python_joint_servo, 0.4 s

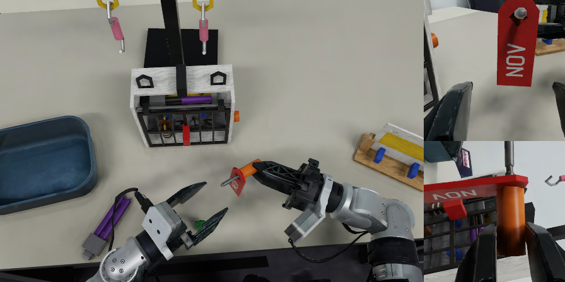R joints -19 -34 -3 25 -47 -78 -1, 267 -82 141, 40 91 11, 11 -17 98, 17. L joints 0 36 -31 -26 -24 0 -15, 231 -6 111, 56 -82 -3, -83 -56 0, 50. Camera 64 3 709, 41 -2 -91, -6 -100 0
right.servo_j([-0.333, -0.591, -0.049, 0.435, -0.818, -1.355, -0.025])
right.gripper.move(0.017)
left.servo_j([0.007, 0.632, -0.542, -0.458, -0.425, 0.000, -0.266])
left.gripper.move(0.050)

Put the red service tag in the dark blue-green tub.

right.servo_j([-0.363, -0.636, 0.014, 0.457, -0.815, -1.363, -0.078])
right.gripper.move(0.000)
left.servo_j([0.009, 0.642, -0.541, -0.441, -0.440, -0.039, -0.309])
